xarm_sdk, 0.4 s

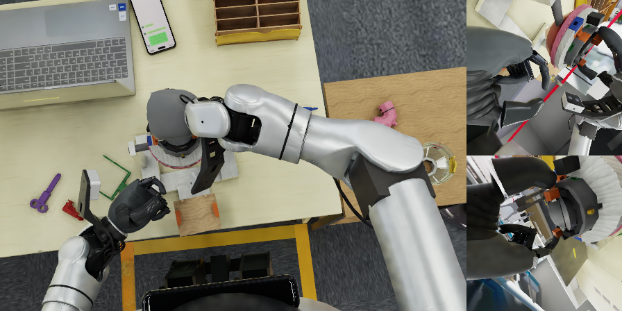R 415 29 232, 38 0 -92, 25 96 11, 77, tips 78 61 136, 77 147 145, 46 91 76, 21 106 83, 1 113 79. L 286 78 219, -17 -83 54, -77 45 45, 17, tips 58 -112 94, 55 -130 122, 32 -104 59, 13 -114 66, -8 -116 61. Camera 140 -43 1233, 20 -2 -98, -12 -99 0
right.set_servo_cartesian([414.7, 28.5, 232.2, 173.4, 21.6, 162.7])
right.set_gripper_position(668)
right.move_thumb(78.2, 60.7, 136.5)
right.move_index(76.7, 147.4, 145.1)
right.move_middle(45.7, 90.5, 75.6)
right.move_ring(20.7, 105.8, 83.1)
right.move_little(1.0, 113.3, 78.7)
left.set_servo_cartesian([285.7, 78.2, 219.3, 40.2, -45.5, 28.6])
left.set_gripper_position(137)
left.move_thumb(58.4, -112.3, 93.8)
left.move_index(55.4, -130.3, 121.6)
left.move_middle(31.9, -103.7, 59.1)
left.move_ring(12.9, -113.7, 66.2)
left.move_little(-8.2, -115.6, 61.1)

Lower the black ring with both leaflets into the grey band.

right.set_servo_cartesian([413.9, 31.4, 243.6, 173.8, 21.3, 162.8])
right.set_gripper_position(733)
right.move_thumb(79.5, 55.3, 136.9)
right.move_index(77.1, 148.2, 144.9)
right.move_middle(45.8, 90.6, 75.5)
left.set_servo_cartesian([285.6, 78.1, 219.5, 40.1, -45.5, 28.6])
left.set_gripper_position(159)
left.move_thumb(58.3, -112.6, 93.1)
left.move_index(55.2, -129.5, 121.2)
